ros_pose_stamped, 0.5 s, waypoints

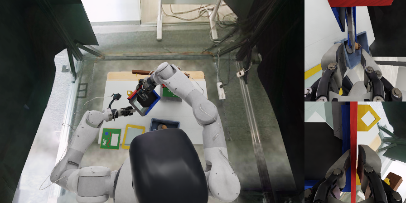R 538 113 238, -4 70 -72, 53 62 57, 9. L 412 145 188, 32 -86 -40, -31 -49 81, 24. Camera 29 17 1239, 39 1 -92, 0 -100 -1
right_pose: {position: {x: 0.5381, y: 0.1133, z: 0.2385}, orientation: {x: -0.249, y: -0.892, z: -0.355, w: 0.124}}
right_gripper: {position: 0.0089}
left_pose: {position: {x: 0.4120, y: 0.1454, z: 0.1877}, orientation: {x: 0.834, y: -0.053, z: 0.222, w: 0.502}}
left_gripper: {position: 0.0242}

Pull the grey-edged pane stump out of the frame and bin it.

right_pose: {position: {x: 0.5381, y: 0.1133, z: 0.2385}, orientation: {x: -0.249, y: -0.893, z: -0.354, w: 0.124}}
right_gripper: {position: 0.0000}
left_pose: {position: {x: 0.4207, y: 0.1244, z: 0.1785}, orientation: {x: 0.835, y: -0.049, z: 0.225, w: 0.501}}
left_gripper: {position: 0.0233}
